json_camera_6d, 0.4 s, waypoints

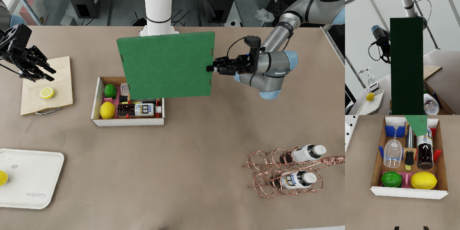R -470 -156 665, 38 39 84, 9 89 -45, 36. L 144 -192 681, -100 5 6, 2 -61 80, 38. Camera 799, 5 -43 -90
{"right": {"position": [-0.470, -0.156, 0.665], "rotation": [0.920, -0.249, -0.302, 0.092, 0.888, -0.451], "gripper": 0.036}, "left": {"position": [0.144, -0.192, 0.681], "rotation": [-0.072, -0.794, -0.603, 0.017, -0.606, 0.796], "gripper": 0.038}}

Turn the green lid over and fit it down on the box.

{"right": {"position": [-0.509, -0.152, 0.662], "rotation": [0.905, -0.212, -0.370, 0.037, 0.903, -0.427], "gripper": 0.035}, "left": {"position": [-0.030, -0.171, 0.681], "rotation": [-0.087, -0.984, 0.157, 0.152, 0.143, 0.978], "gripper": 0.000}}
